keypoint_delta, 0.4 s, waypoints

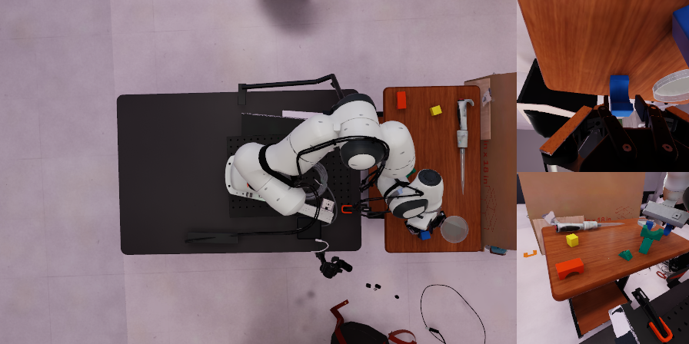R 535 1970 -269, 18 77 -61, 96 -1 27, 43. Camera 2018, -3 100 -3, 100 3 0

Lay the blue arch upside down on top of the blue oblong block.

R499503497505499500496500499
